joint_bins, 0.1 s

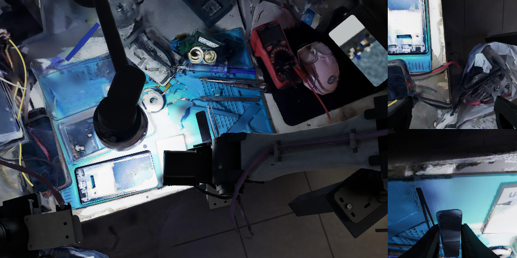R joints 54 107 66 -44 18 -104, 242 -62 41, 30 -11 -95, 38 92 1, 19. L joints -2 97 77 -74 13 111, 283 261 134, -9 -23 -97, -92 38 -1, 71. Camera 141 52 875, 19 -14 -97, -58 -82 0

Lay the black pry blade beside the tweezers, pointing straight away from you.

128 128 126 131 128 128 36 128 128 128 128 128 128 200
